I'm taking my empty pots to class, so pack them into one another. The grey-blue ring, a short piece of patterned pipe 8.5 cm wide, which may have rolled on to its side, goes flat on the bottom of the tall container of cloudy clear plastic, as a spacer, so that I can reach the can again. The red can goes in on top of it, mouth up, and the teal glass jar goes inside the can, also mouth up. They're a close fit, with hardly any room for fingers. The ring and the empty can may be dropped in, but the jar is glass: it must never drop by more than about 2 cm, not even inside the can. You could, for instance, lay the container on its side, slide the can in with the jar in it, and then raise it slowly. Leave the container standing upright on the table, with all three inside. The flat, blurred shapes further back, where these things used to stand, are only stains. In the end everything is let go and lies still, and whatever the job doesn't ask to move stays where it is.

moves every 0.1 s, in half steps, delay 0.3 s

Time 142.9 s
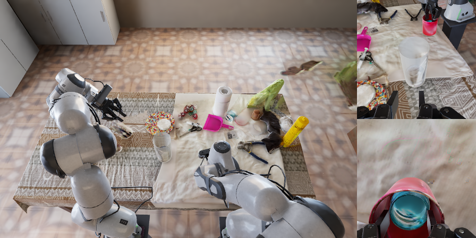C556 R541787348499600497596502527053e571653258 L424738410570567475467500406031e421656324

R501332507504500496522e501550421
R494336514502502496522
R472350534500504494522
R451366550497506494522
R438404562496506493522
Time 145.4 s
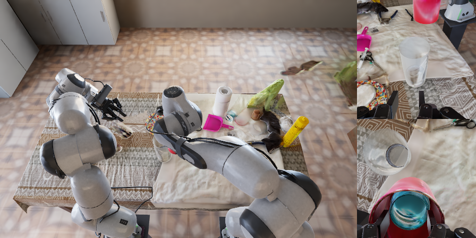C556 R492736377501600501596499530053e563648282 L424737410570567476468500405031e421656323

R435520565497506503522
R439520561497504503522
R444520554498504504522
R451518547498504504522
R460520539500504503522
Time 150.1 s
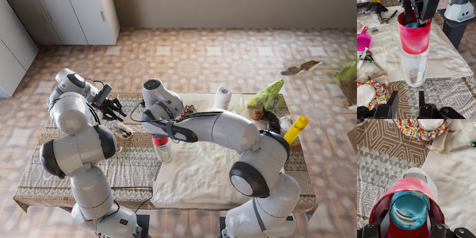C556 R473744392500600500596500527053e560654312 L424737410570567476467500405031e421656323

R501520501501498501522
R499532501501498501522
R500544503501498501522
R500562503500498500522
R498578504500500500522
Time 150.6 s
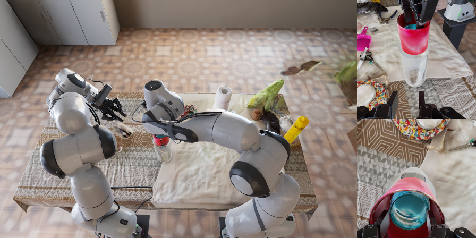C556 R474747392500600499596500527053e560654313 L424737410570567476467500405031e421656323

R497590506500498500522
R494598508501498499522
R492594510501500499522
R491586508501500499522
R488570508503500497522
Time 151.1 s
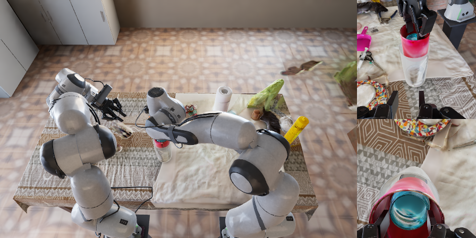C556 R475758391499600499596501528053e560655315 L424737410570567476467500405031e421656323

R487556506503500497522
R494536508501500501522
R500522508501500504522
R518510514499500514522
R530504516496500522522
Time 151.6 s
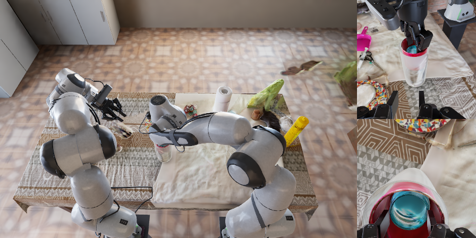C556 R475770392498600498596502528053e560657319 L424737410570567476467500405031e421656323

R554500518491498532522
R571496519490498539522
R583500519489498545522
R587504518491498546522
R584512515492498548522
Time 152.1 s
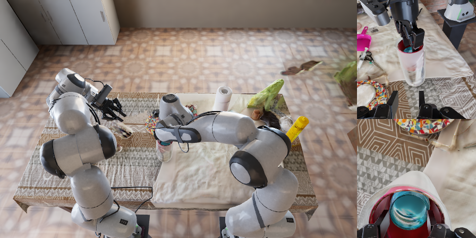C556 R481771395482598493595519526053e564656318 L424737410570567476467500405031e421656323

R580516514491498549522
R572524513491496549522
R566528513489496550522
R558534510485494555522
R550540511482494557522
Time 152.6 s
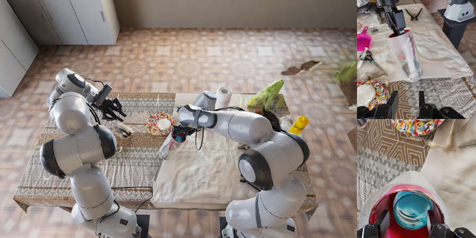C556 R499773400452587487584550522053e573654317 L424737410570567476467500405031e421656323

R542544513482494557522
R529542517483494553522
R515534516487494545522
R504532513488492538522
R497526511490494534522
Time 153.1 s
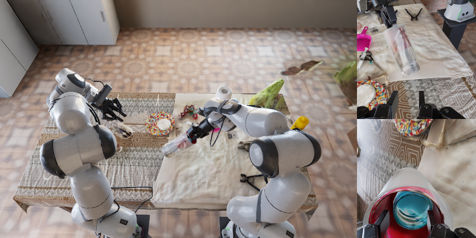C556 R513780402429568482566574517053e584659325 L424737410570567476467500405031e421656323

R494522511490494531522
R492516510492494527522
R491510508492494521522
R493506507493494520522
R494506505493494520522
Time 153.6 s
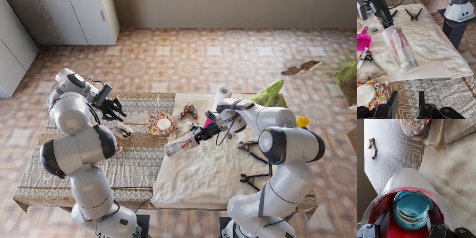C556 R517786404419554479552584514053e594667334 L424737410570567476467500405031e421656323

R496508504493494520522
R498510504492494521522
R496508504492494518522
R494504503495494515522
R491500502495494513522
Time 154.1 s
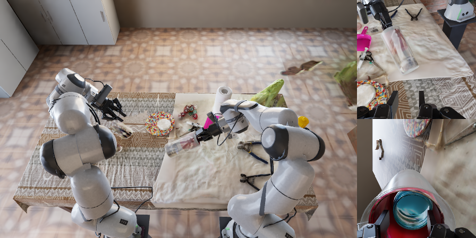C556 R518788405415548478546588512053e598671338 L424737410570567476467500405031e421656323

R490496498495494510522
R490496498497494508522
R489496497497492508522
R492498500497494506522
R494502500497496503522
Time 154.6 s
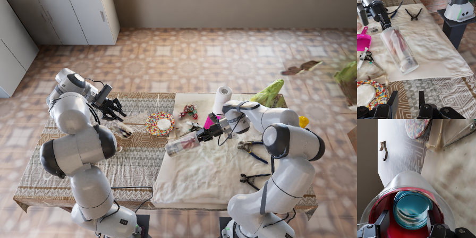C556 R519789405413544478543590511053e600674340 L424737410570567476467500405031e421656323

R499506499499496501522
R500506497499496499522
R500504497500498497522
R499502499500500497522
R499500499500500497522
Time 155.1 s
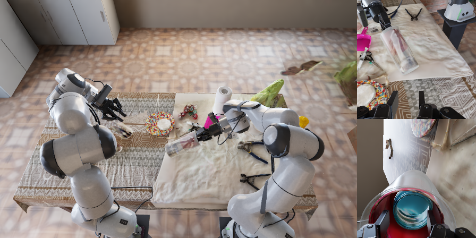C556 R518789405412541475539591511053e601676341 L424737410570567476467500405031e421656323

R499500499500500497522
R501500499500500497522
R503500500500502497522
R503500500500502497522
R503498500500502497522
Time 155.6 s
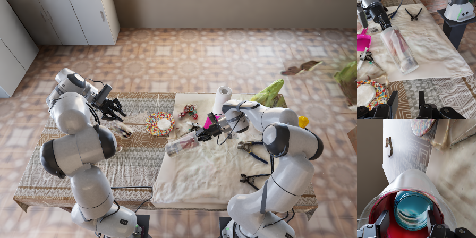C556 R517789405412541474539591512053e601676342 L424737410570567476467500405031e421656323

R503498500500502497522
R501498499500502497522
R501498499500502497522
R501500499499500499522
R500502497500500500522
R499502496500500500522
R499504496500500500522
R500502497500500500522
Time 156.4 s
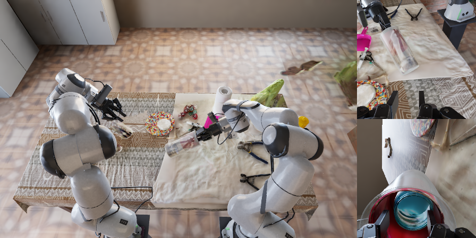C556 R518788406413542475540591511053e600676341 L424737410570567476467500405031e421656323

R500502500500500500522
R500500500500500500522
R500500500500500500522
R500500500500500500492
R501500501500500500492
R500500500500500500492
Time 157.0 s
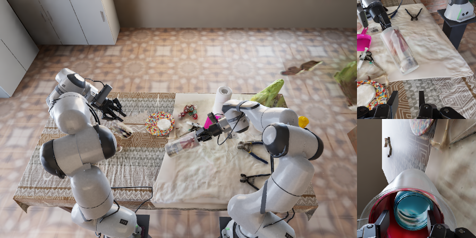C556 R518789405413542474540591511053e600676341 L424737410570567476467500405031e421656323

hold
hold
hold
hold
R500500500
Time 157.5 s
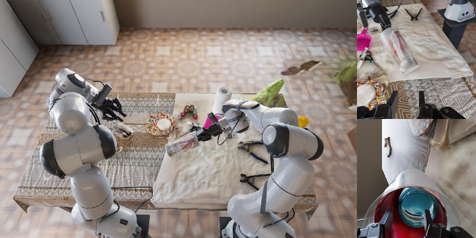C556 R518789405413542475540591511045e600676341 L424737410570567476467500405031e421656323

hold
hold
hold
R500500500500500500540
R499500499500500500540
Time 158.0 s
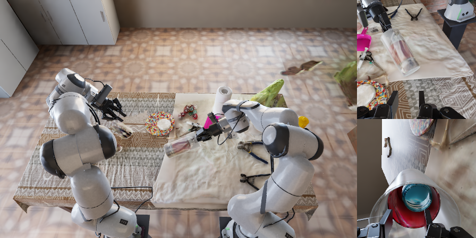C556 R518789405413542475540591511045e600675341 L424737410570567476467500405031e421656323

R497500500500500500540
R497502500500500500531
R497502500500500500522
R497502500500500500522
R497500500500500500522
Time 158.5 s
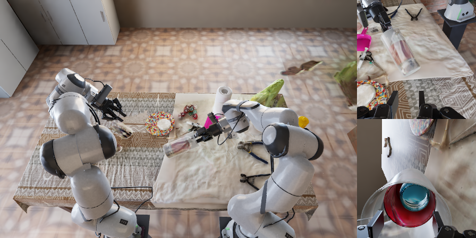C556 R518789405413542475540591511067e600675341 L424737410570567476467500405031e421656323

R497502500500500500522
R493494498502500496522
R489486497503500492522
R479472495505500482522
R471458492508500473522
R459442488510502464522
R453430484513502455522
R450424478515502451522
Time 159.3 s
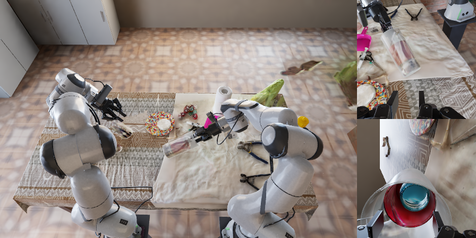C556 R516787405415546475545589513067e596671338 L424737410570567476467500405031e421656323

R453426475515502448522
R457436474515502448522
R464448476517502447522
R466460480515502448522
R465468483515502448522
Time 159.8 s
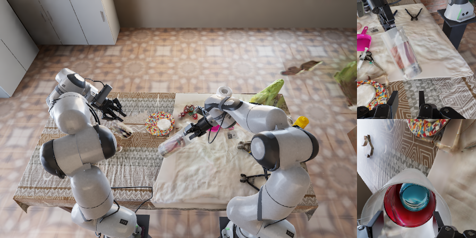C556 R504775402431570479567572519067e582659326 L424737410570567476467500405031e421656323

R461474487515502451522
R458478490516502453522
R455482492516502453522
R449484495515504454522
R446486500515504457522
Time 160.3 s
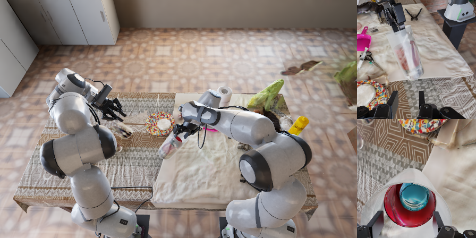C556 R495769397459590486586544525067e570653313 L424737410570567476467500405031e421656323

R446490506514504462522
R460494510510502475522
R467504511504502480522
R475510514499502482522
R478512515498502483522
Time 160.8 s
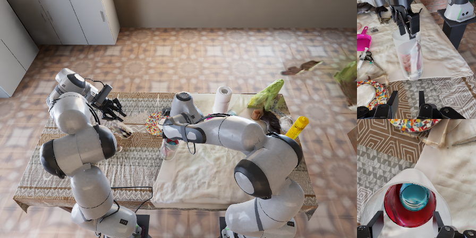C556 R486767393486599497595514528067e564652311 L424737410570567476467500405031e421656323

R475512514498500486522
R474510513498500489522
R477508513498500489522
R482506513499500490522
R489510515497500494522
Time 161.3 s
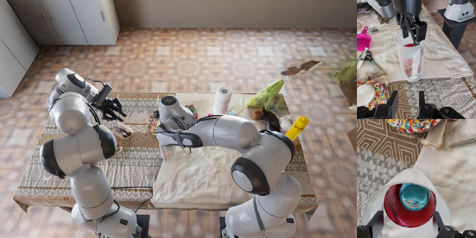C556 R482769393496600500596504528067e562654314 L424737410570567476467500405031e421656323

R495514515496502496522
R499512517496502496522
R499508517497500497522
R498504515497500497522
R498504513497500497522
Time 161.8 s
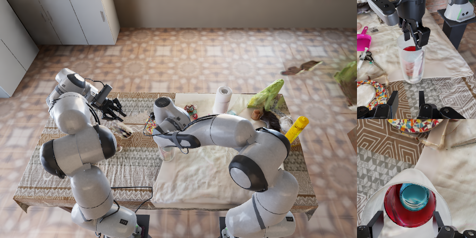C556 R480770392499600501596501527067e561655317 L424737410570567476467500405031e421656323

R498504513497500497522
R498504513496500498522
R498504513496500498522
R498504510497500500522
R498504507499500499522
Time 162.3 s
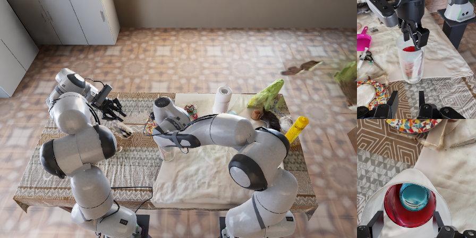C556 R480770393500600501596500527067e561656318 L424737410570567476467500405031e421656323

R499504501500500500522
R499504499500500500522
R500504497500500500522
R500504497500500500522
R500504497500500500522
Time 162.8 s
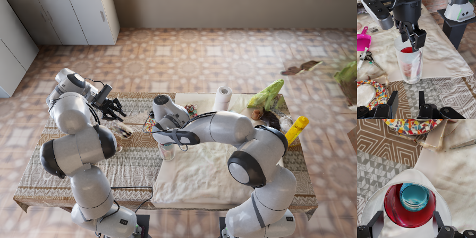C556 R480771395500600499596500527067e561657320 L424737410570567476467500405031e421656323

R500502497500500500522
R500502497500500500522
R500502497500500500522
R500502497500500500522
R500502497500500500522
R500502497500500500522
R500502497500500500522
R500502497500500500522
R500502497500500500522
R500502497500500500522
R500502497499500501522
R501502499499500501475
R500502497499500501475
R500502497499500501475
hold
R501502499499500501477
R499496501501500501487
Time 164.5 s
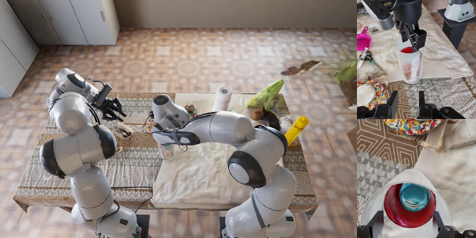C556 R480771395500600500596500527066e561657320 L424737410570567476467500405031e421656323

R497490506
R500500500500500500500
R500500500
hold
hold
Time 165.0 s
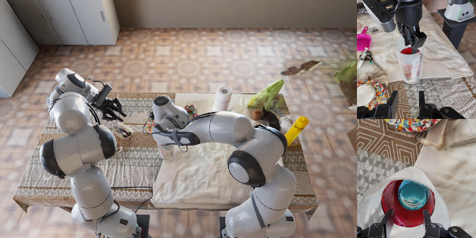C556 R480772394501600499596500527042e561657320 L424737410570567476467500405031e421656323

R500488500
R500474500
R500446500
R501418499
R504382496
R507358493
R509364492
R510382491
R510424491
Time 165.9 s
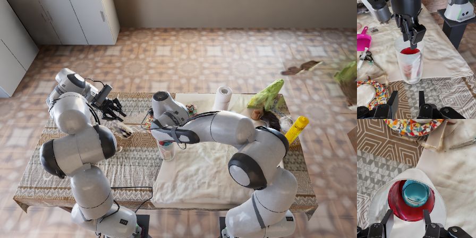C556 R479761395499600499597501526042e561655317 L424737410570567476467500405031e421656323

R510460491
R510484491
R509492492496496498500
R509492492
R509492492
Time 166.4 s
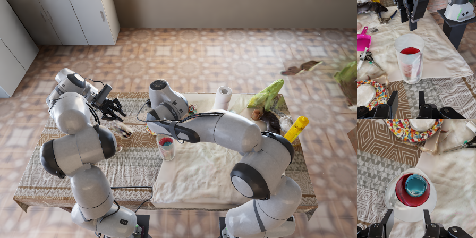C556 R479747395500600500597500526042e561653310 L424737410570567476467500405031e421656323

R509492495
R506492497
R504492499
R501494499
R501496499
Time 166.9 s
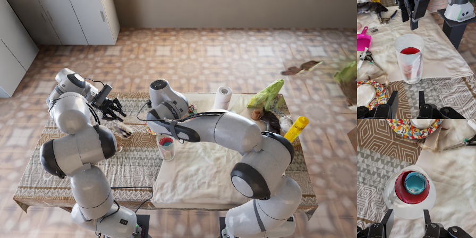C556 R480747394500600499596500527042e561653310 L424737410570567476467500405031e421656323

hold
hold
hold
hold
hold
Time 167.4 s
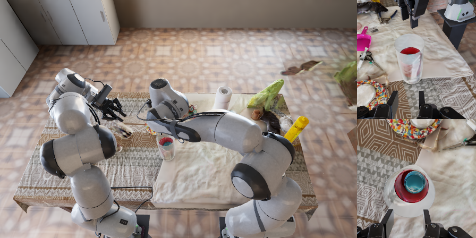C556 R480746394501600499596500527042e561653310 L424737410570567476467500405031e421656323

hold
hold
hold
hold
hold
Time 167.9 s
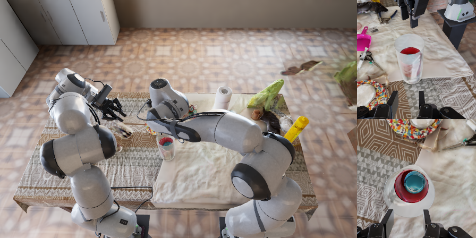C556 R480746394501600499596500527042e562652310 L424737410570567476467500405031e421656323

hold
hold
hold
hold
hold
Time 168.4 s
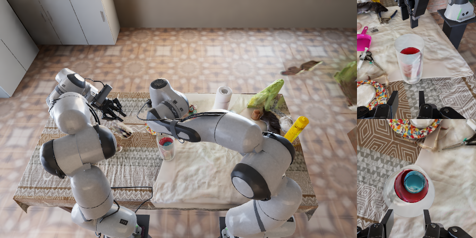C556 R480746394501600499596500527042e562652310 L424737410570567476467500405031e421656323

done
